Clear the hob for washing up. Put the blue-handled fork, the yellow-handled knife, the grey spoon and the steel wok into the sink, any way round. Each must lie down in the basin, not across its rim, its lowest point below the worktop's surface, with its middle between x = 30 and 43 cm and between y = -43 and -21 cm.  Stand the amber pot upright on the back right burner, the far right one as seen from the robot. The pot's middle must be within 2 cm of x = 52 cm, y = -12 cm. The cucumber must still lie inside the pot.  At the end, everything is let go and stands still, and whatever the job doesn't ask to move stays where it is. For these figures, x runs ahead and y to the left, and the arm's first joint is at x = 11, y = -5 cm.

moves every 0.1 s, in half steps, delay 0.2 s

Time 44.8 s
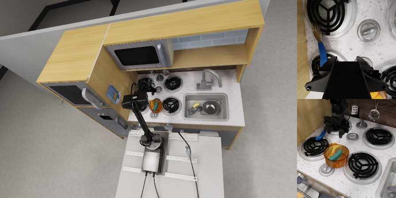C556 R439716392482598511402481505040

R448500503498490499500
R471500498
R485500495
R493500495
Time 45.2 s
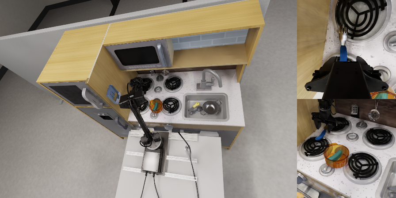C556 R427716395480597509402480493040

R496500494
R496502494
R496500494
R495500496
R497500497
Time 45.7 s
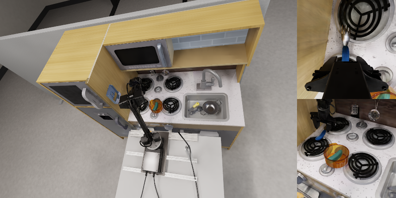C556 R426716395480597509402480493040

hold
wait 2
R496518501
R491534501
R491540501
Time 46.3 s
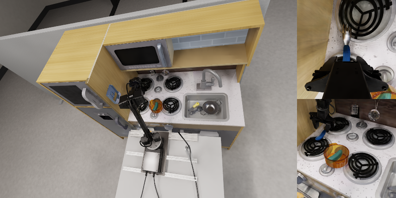C556 R425716394480598509402480493040

R493538502
R495530502
R496524501
R498514499501500503460
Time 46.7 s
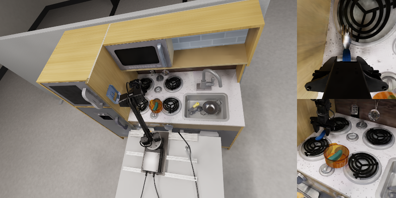C556 R424722395480598508402481493040

R498506499502500501460
R500504500502498501475
R502502501502500501482
R502502501502500501482
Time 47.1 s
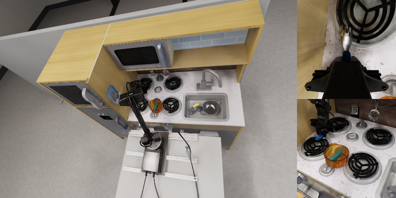C556 R423724395480598508402480494019

R500502500502500501482
R507490498
R515476501501502498490
R515464501
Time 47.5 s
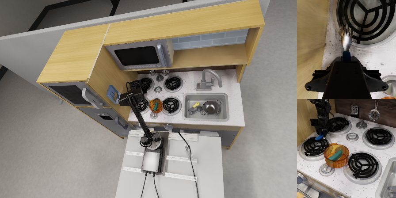C556 R423724395479597509402480494019

R512454502
R511452504
R511456504
R511470506
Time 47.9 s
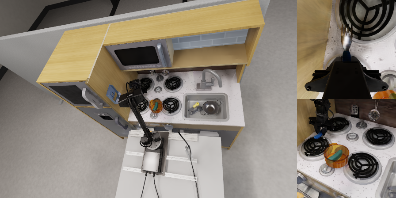C556 R423720393479598506402480492019

R508482507
R507488505
R507490505
R506490506
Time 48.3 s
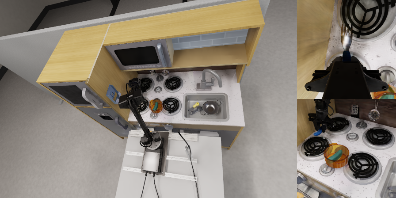C556 R424717393479598507402480492019

R506490506
R507492505
R504496501
hold
hold
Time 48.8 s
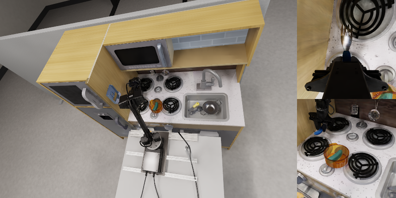C556 R425716394479598508402480493019

hold
R515498488500498500490
R528498476499496502490
R563482467499494502490
R588474461496490501490
R613474458496488501490
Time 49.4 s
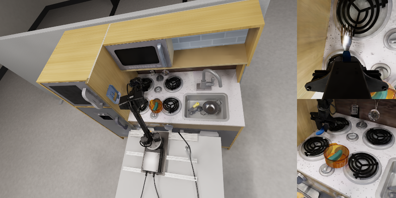C556 R429715392480598508402481491019

R627484454496486499490
R630500447496488499490
R627508441496488501490
R626518439493488502490
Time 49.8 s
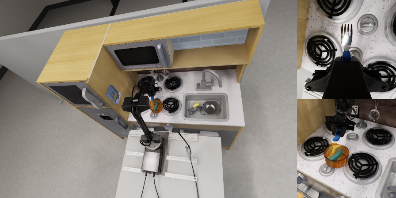C556 R450711384480598503404481480019

R624526438491490501490
R624532438493494502490
R622534438495496502490
R622538439495500502490
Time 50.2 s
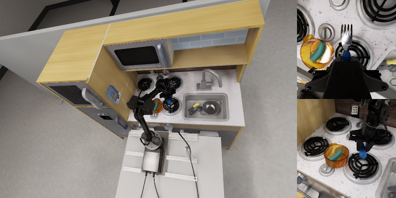C556 R475713373481598500406482470019

R622540444
R607546456
R593550465497504501490
R560556486
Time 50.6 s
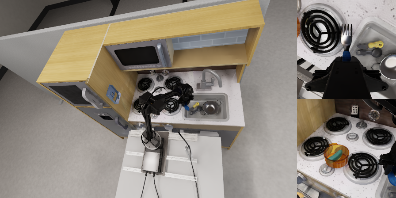C556 R498719363482598497407482468019

R534560499
R508572513499500502490
R494578521
R488570517
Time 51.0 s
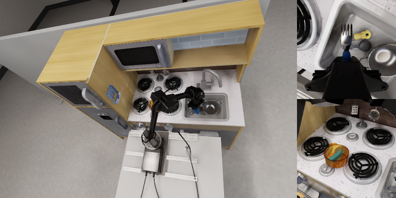C556 R509728361482598496406481471019

R490558509501496504490
R491542507
R492534506
R494526506
